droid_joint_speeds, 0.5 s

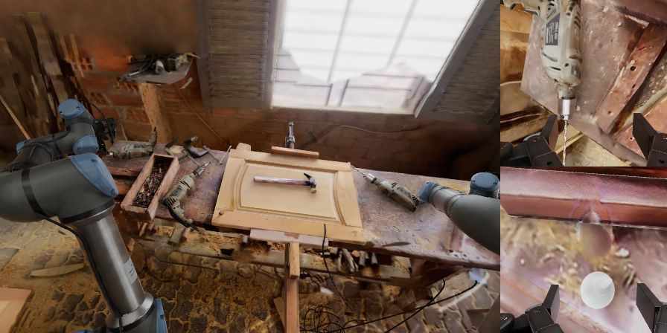R joints -120 -129 -89 -38 63 -298, 503 -968 66, -5 -50 -86, -99 10 -1, 70. L joints -61 -126 -75 -46 82 101, 788 638 183, 41 7 -91, -88 -26 -41, 69. Camera -111 2 995, 70 -1 -71, 2 -100 3

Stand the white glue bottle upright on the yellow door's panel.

[-0.02, -0.11, 0.01, 0.11, 0.01, -0.03, 0.20, 0.00, 0.00, 0.00, 0.00, 0.00, 0.00, 0.21]
